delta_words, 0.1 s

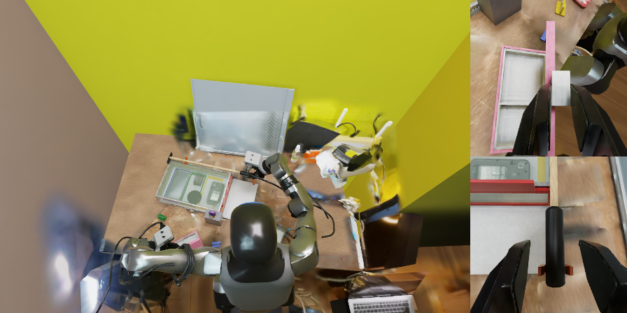R 38 1036 524, -59 79 15, 26 1 97, 42. L -228 1038 217, 70 70 12, 45 -30 -84, 16. Camera 1156, -2 87 50, 100 2 0

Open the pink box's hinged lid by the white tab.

R right 0 open 1 L down 1 tipaway 6 cw 4 tipleft 4 close 15
